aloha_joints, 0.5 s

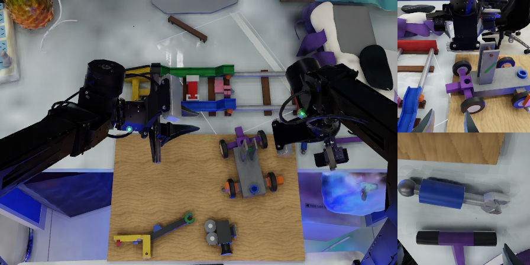R joints 14 104 65 -54 19 -79, 305 -292 23, 1 -35 -94, 100 5 -1, 74. L joints -28 102 57 7 54 36, 316 -11 120, 3 -94 -34, -100 -2 -3, 23. Camera -5 -2 855, 37 -2 -93, -4 -100 1
[-0.482, 1.778, 0.998, 0.114, 0.950, 0.633, 0.26, 0.240, 1.809, 1.135, -0.935, 0.330, -1.382, 0.84]

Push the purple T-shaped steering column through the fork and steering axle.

[-0.482, 1.778, 0.998, 0.114, 0.950, 0.633, 0.26, 0.233, 1.833, 1.116, -0.891, 0.344, -1.376, 0.39]
